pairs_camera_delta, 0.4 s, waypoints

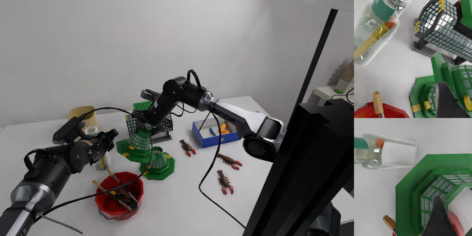R -114 44 686, -52 58 63, 85 27 46, 50. L -215 79 588, 1 0 100, 78 -63 -1, 27. Camera 650, 0 -80 -60

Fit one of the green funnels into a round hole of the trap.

R: position x=-16 y=-4 z=+2 rotation rx=-16.3 ry=+4.9 rz=+21.9 grip=-6 | L: position x=+5 y=-4 z=+1 rotation rx=+0.6 ry=+0.4 rz=-0.6 grip=-1
